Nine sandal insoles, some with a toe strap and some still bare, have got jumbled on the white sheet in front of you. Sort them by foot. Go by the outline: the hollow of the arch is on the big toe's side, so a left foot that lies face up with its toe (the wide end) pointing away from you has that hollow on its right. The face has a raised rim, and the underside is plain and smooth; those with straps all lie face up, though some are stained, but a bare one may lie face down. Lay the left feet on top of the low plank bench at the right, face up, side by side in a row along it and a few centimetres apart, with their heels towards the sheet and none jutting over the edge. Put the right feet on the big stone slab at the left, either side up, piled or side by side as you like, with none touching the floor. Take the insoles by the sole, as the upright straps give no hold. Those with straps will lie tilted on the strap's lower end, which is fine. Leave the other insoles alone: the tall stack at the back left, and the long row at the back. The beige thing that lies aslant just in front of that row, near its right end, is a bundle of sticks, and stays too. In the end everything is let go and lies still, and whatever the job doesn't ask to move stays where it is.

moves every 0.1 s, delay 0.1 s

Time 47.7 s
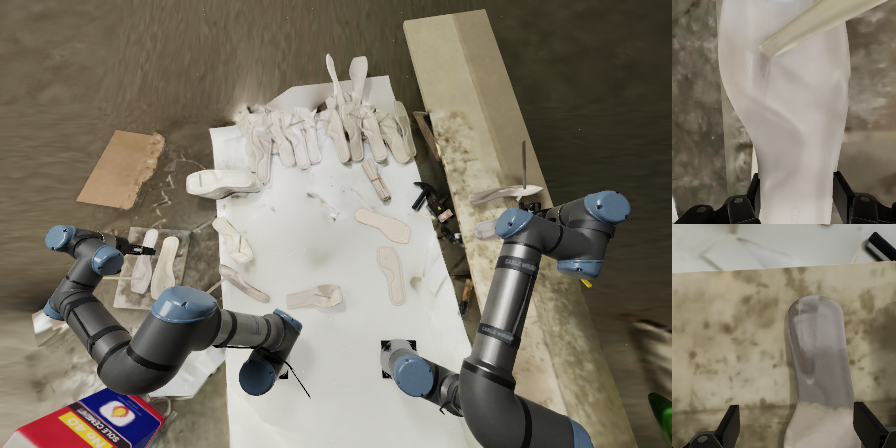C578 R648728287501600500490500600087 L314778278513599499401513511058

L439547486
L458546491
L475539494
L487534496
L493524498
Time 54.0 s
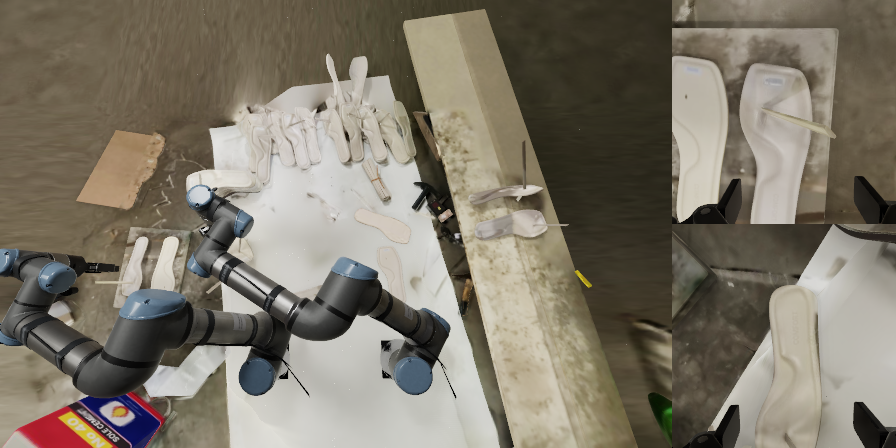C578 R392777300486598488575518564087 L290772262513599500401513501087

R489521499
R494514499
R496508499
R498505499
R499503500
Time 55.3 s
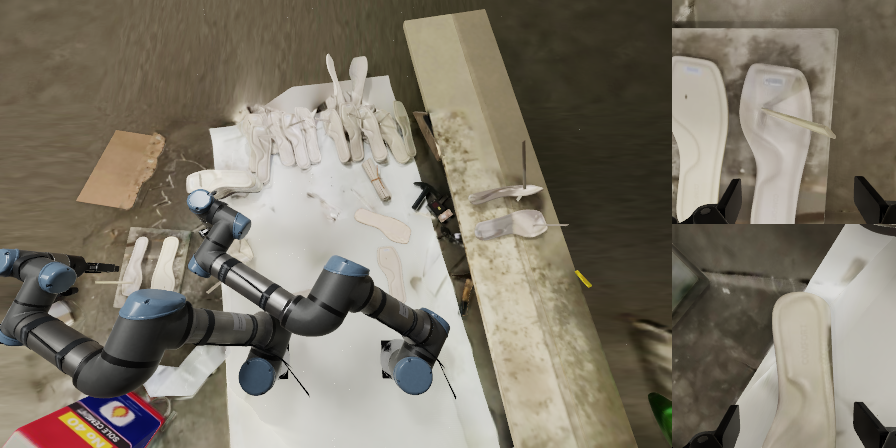C578 R389789300486598488575518564087 L290772262513599500401513501087

R501544500
R501536500
R501529500
R501520500
R501513500
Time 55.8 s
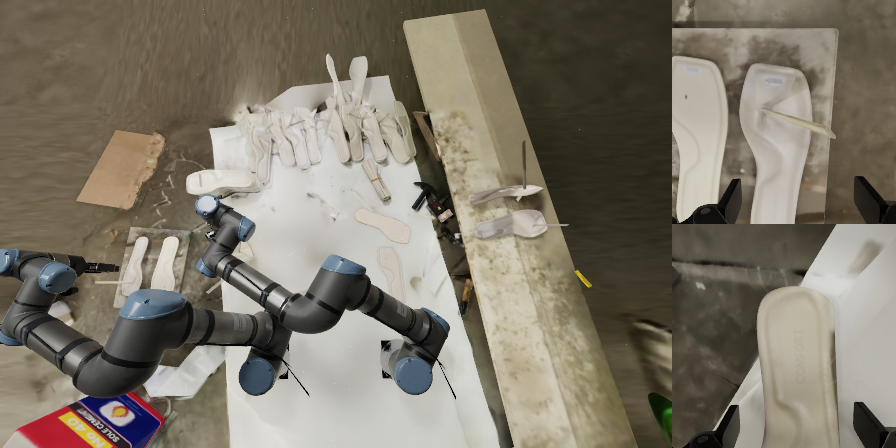C578 R389800300486598488575518564087 L290772262513599500401513501087

R501508500
R501504500
R501502500
R501501500
hold
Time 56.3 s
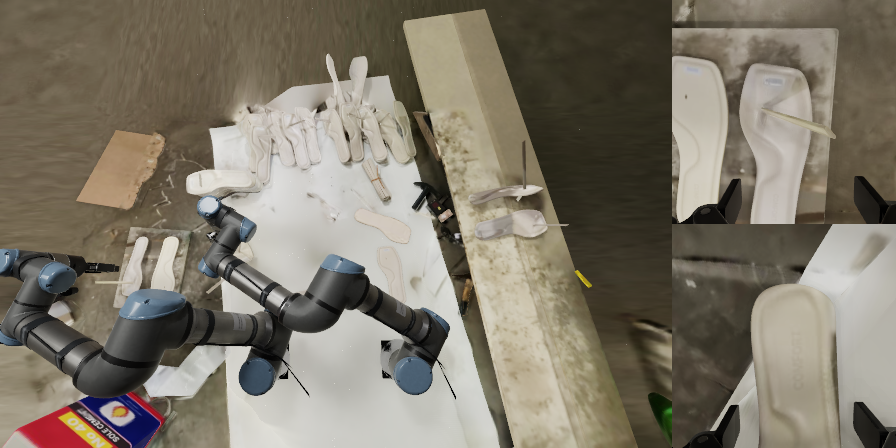C578 R389802300486598488575518564087 L290772262513599500401513501087

hold
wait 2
R501498500500501500460
R501498500500501500460
R501498500500501500460
R501497500
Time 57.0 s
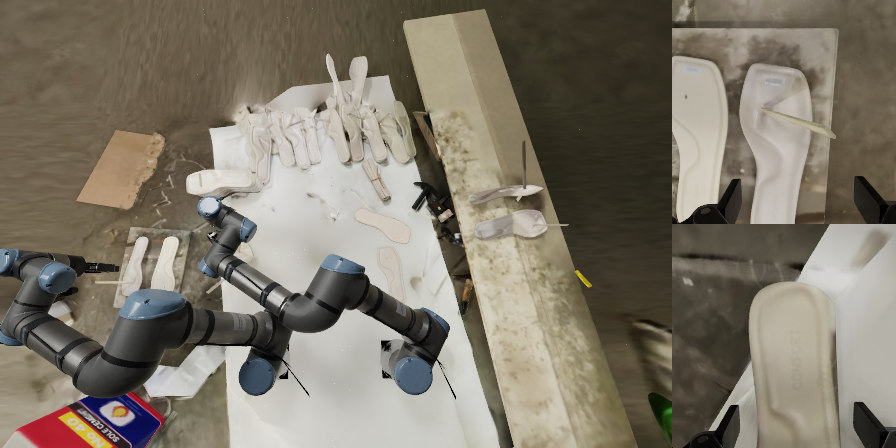C578 R389802300487598488575518563075 L290772262513599500401513501087

R500497500500500501460
R500497500500500501460
R500485500500500501460
R500472500500500500460
R500461500
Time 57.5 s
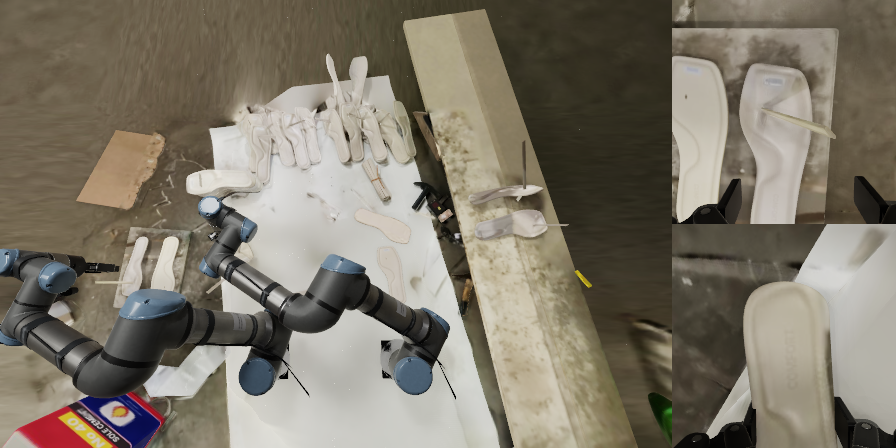C578 R390801300486598488575519563059 L290772262513599500401513501087

R500454500
R499456500
R499461500
R499472500
R499481500
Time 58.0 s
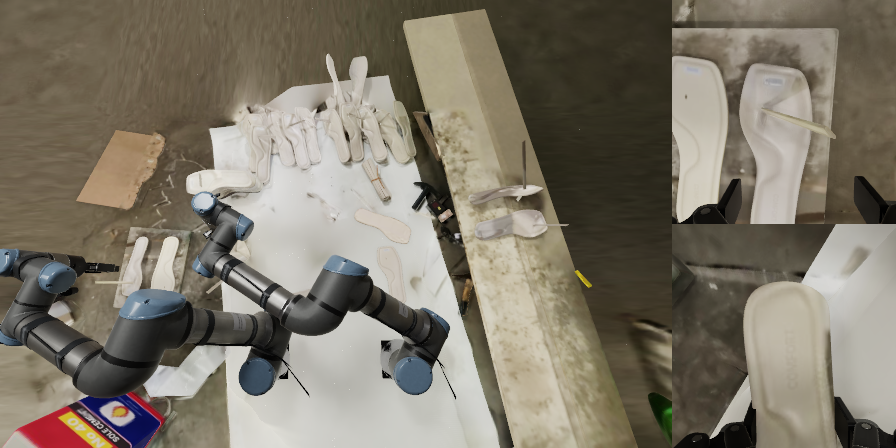C578 R390790300486598488575518563059 L290772262513599500401513501087

R499488500
R499492500
R499495500
R499498500
hold
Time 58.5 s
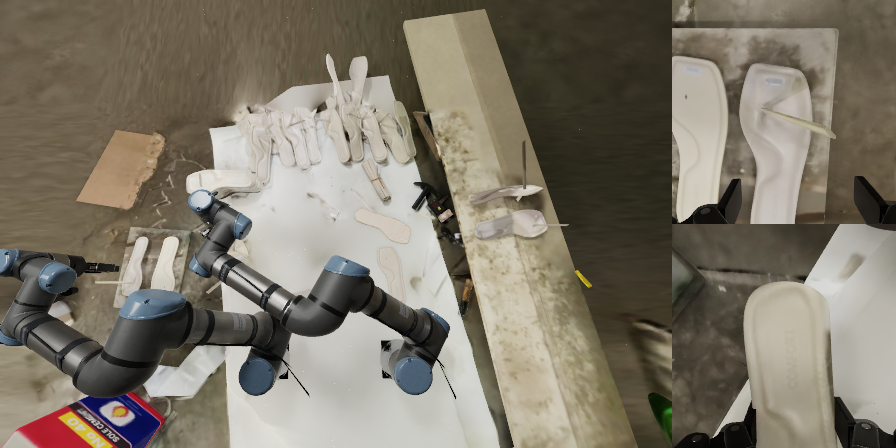C578 R390786300486598488575518563059 L290772262513599500401513501087

hold
hold
R500502500
R500502500
R500502500
R501502500
R501502499
R501502499
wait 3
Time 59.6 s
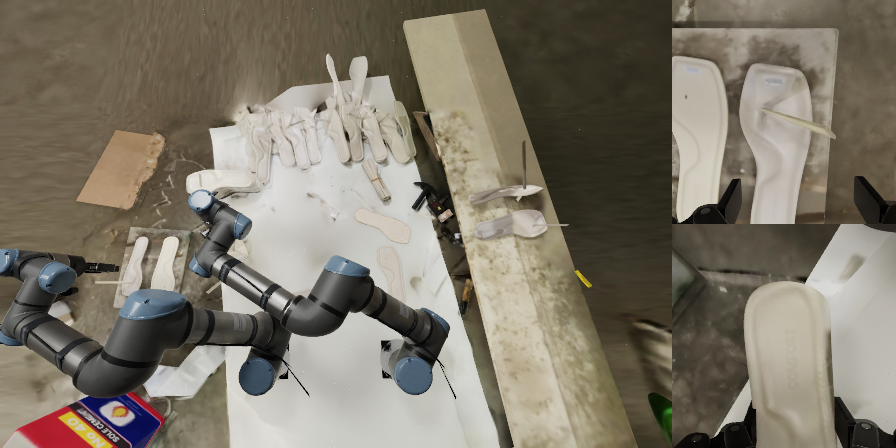C578 R389787300486598488575518563059 L290772262513599500401513501087

hold
R504486500
R508473500
R530455498500498500490
R550442496500497501490
R574442495500495501490
R592445493500493501490
R604454492500490501490
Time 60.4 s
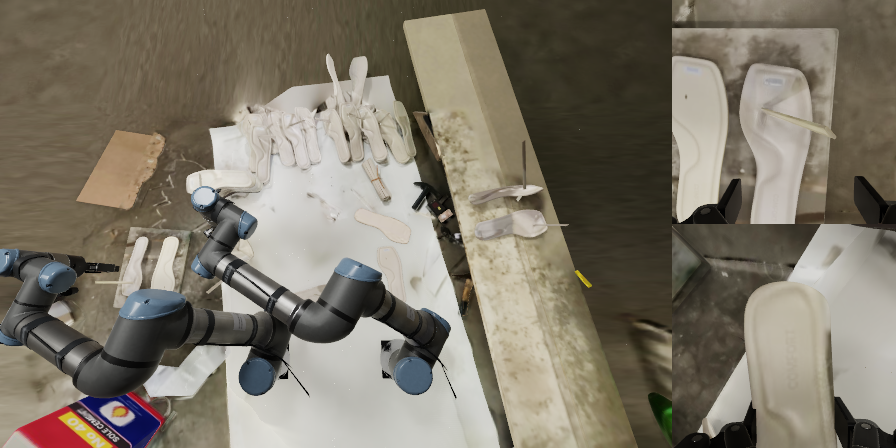C578 R402773298486598487573519566059 L290772262513599500401513501087

R612461491500488500490
R617469490500486500490
R619474490500485500490
R620478490500485500490
R621480489501485501490
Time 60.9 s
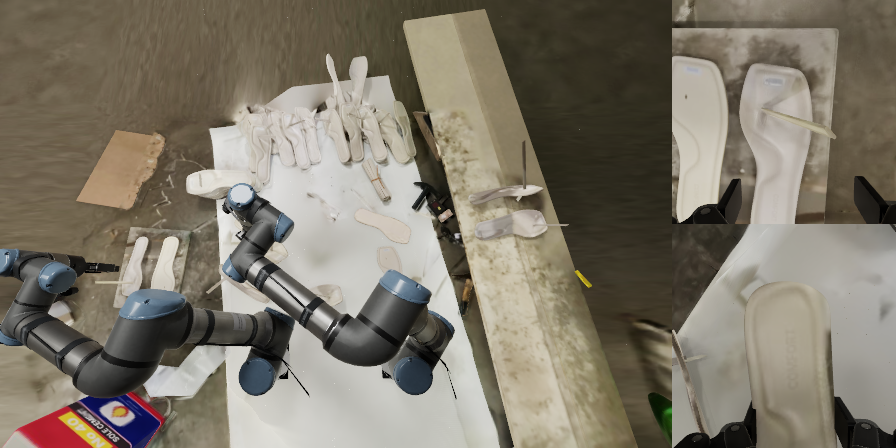C578 R439762294489598485562519576059 L290772262513599500401513501087

R621481489501485501490
R621482489501485501490
R621483489500485500490
R621483489500485500490
R622484489500484500490
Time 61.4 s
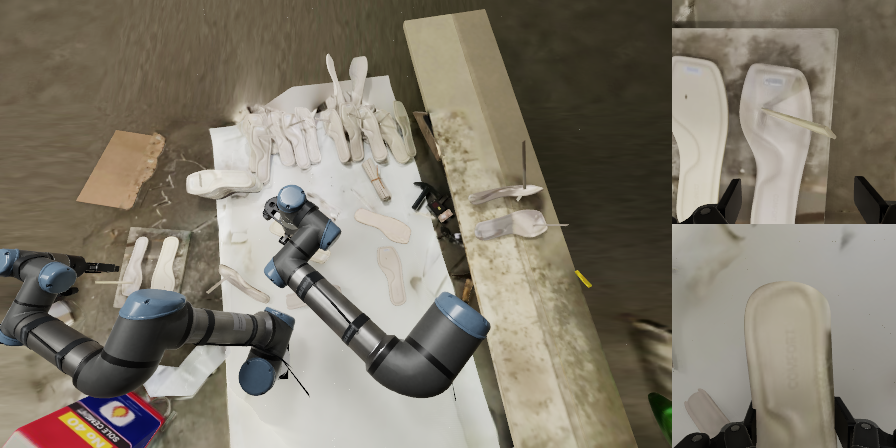C578 R472757290490598484551518584059 L290772262513599500401513501087

R622483489500484500490
R622483489500484500490
R621483489500485500490
R621483488500485500490
R621483488500485500490
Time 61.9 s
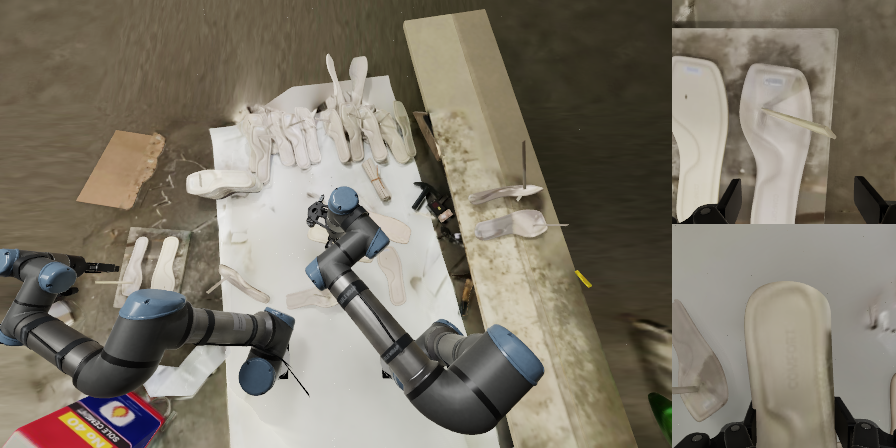C578 R511751285493598483535518592059 L290772262513599500401513501087

R621484488500485500490
R621484488500484500490
R621484488500484500490
R621483488500484500490
R621483488500485500490
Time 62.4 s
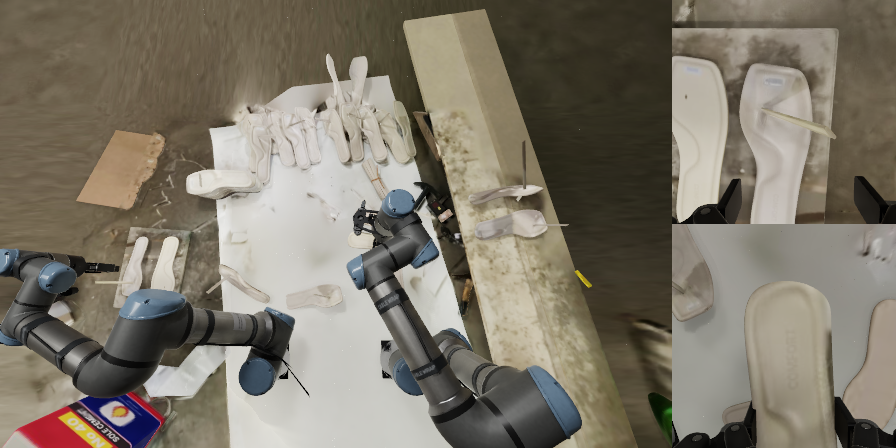C578 R544747281496598482521518596059 L290772262513599500401513501087

R621483487500485500490
R621483487500485500490
R621483487500485500490
R621482488500484500490
R621482488500484500490
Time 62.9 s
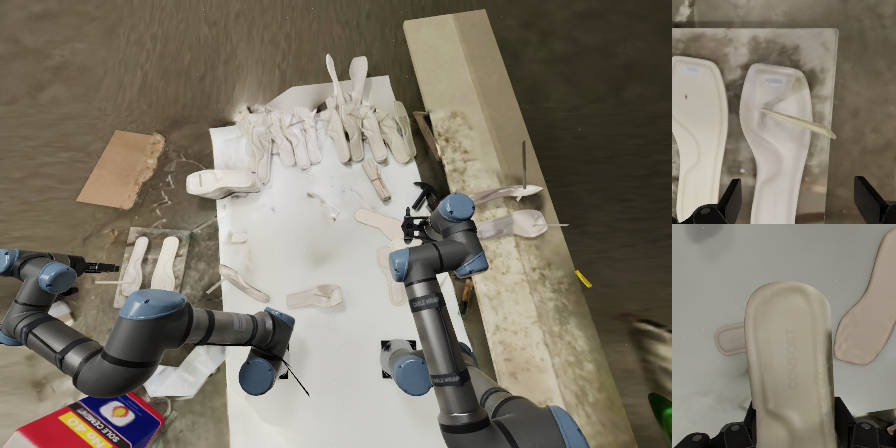C578 R583742276499598482504518598059 L290772262513599500401513501087

R621482488500484501490
R622483488500485500490
R622485488500486500490
R622488488500487500490
R622494488499490500490
